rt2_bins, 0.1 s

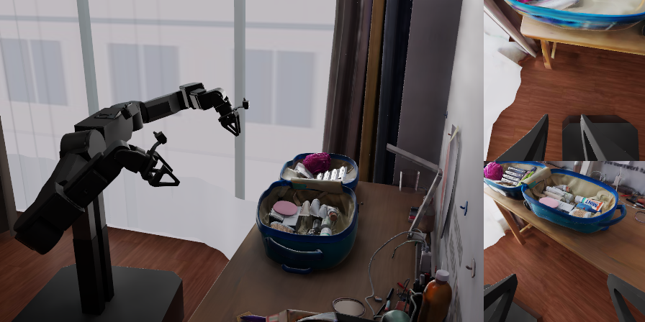R 472 -352 269, 74 40 -54, 48 -88 1, 99. L 556 283 222, 48 0 -88, -1 -100 0, 34. Base. Camera 910 -1696 827, -16 93 -34, 99 17 0

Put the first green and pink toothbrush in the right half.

0 128 128 128 128 128 128 3 128 128 128 128 128 128 166 132 127 128
